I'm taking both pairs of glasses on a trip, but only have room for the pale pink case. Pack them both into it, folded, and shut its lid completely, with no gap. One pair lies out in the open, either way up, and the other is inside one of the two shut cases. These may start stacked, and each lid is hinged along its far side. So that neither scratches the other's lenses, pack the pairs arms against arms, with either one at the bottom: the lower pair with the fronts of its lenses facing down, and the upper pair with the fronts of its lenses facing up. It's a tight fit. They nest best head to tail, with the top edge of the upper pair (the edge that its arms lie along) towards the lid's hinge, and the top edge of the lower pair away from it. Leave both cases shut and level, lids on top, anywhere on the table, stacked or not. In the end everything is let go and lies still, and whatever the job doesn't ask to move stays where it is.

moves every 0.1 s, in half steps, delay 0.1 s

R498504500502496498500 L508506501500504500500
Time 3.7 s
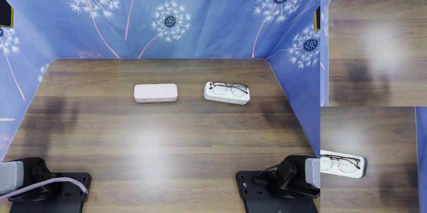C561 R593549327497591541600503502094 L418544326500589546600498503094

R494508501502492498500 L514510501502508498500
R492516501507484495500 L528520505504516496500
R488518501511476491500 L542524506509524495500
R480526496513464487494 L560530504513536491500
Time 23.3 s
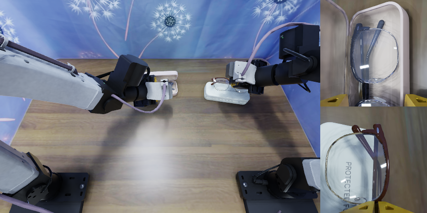C561 R559605334458579544508454589002 L501615329548567557512559420041

R496498500504496500500 L499494508500498500500
R492494499506494501500 L502488496498502502500
R480490498512490503500 L502470478496504504496
R473488493518484504500 L504452460495508506500
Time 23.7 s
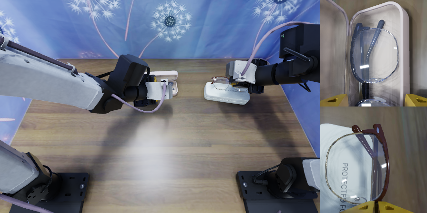C561 R559604335457578546508452587002 L501616328546569555511557419040

R459488484521478506500 L514414463499510494500
R449496471521472508500 L518396464497510486500
R441498466523468508500 L514408483484502478500
R441496466525466509500 L516418502475498469500
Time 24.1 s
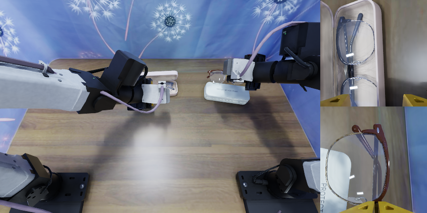C561 R553598336452568555501437578002 L498610321545575549507552415038

R439496464527466509500 L521422510468494464500
R439496464527466507500 L513426513464492462500
R440498462525464507500 L515422512464492460500
R443500464525464507500 L515420510464494460500
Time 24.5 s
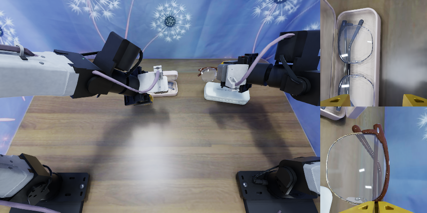C561 R544592334440553560493422562002 L498603321550579536516533407038

R443500466525466507500 L515420508462494460495
R443502464526466505500 L515422508462494460495
R443508464524466504500 L513426507460494460500
R445514464522466502500 L512432505458494461500
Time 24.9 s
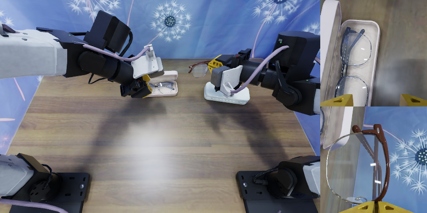C561 R535585333428536560488409540002 L497595323559577524526510404033

R445518464520466500500 L512436505458494461500
R447516466522466500500 L512438505458494463500
R447516466524466501500 L510438505458494463495
R449518467524468501500 L508436505458494463495
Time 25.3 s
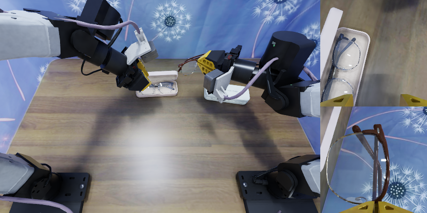C561 R525580330418521553487403519002 L495588325568572511532484407032

R449518467524468501500 L506436505458494461500
R449516469524468499500 L505434507458494461500
R449514473524468499500 L505434507456494461500
R448502476530468501500 L505432507458494461500
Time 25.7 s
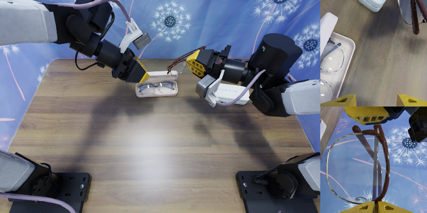C561 R517578327410510542489401498002 L494583326577564499534458416029

R446492482534468502500 L503432506458494461500
R450494483532470501500 L501432506460494464500
R465502486522478498500 L503442506471496471500
R471506487518480498500 L503444508475496471500
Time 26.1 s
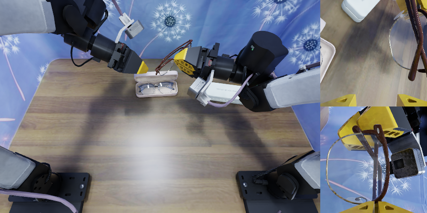C561 R509575324404500529494403478002 L493578328585552491531436430029

R473506489518482500500 L501446508475498473500
R471506491518482500500 L497448510474496475500
R479512492510486497500 L499454510482498478500
R483512492508490497500 L499454510482498478500
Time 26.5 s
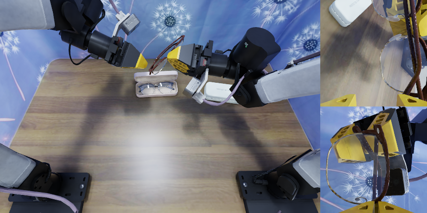C561 R504572323402495520498405468002 L492574329589543487528425440029

R485512494508490499500 L497452510480496478500
R484514496508490499500 L495452512478496476500
R488518499506492497500 L495456510482496478500
R492518497504496496500 L497456510482496478500
